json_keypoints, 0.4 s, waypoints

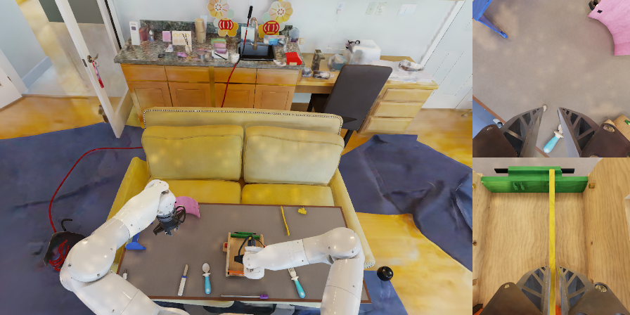R 363 -25 267, 35 -1 -94, -1 -100 1, 6. L 417 325 409, -1 0 -100, 73 -68 -1, 17. Camera -59 54 1451, 67 1 -74, 5 -100 3
{"right": {"points": [320.4, -24.1, 379.4, 362.8, -12.0, 267.1, 362.7, -37.9, 267.2]}, "left": {"points": [417.5, 325.2, 529.0, 430.2, 312.7, 408.9, 403.2, 338.0, 409.1]}}

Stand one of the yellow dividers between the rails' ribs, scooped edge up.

{"right": {"points": [321.1, -24.0, 367.3, 362.9, -14.9, 254.8, 362.8, -34.9, 254.9]}, "left": {"points": [417.3, 325.2, 528.9, 429.5, 313.1, 408.7, 403.1, 337.4, 409.0]}}
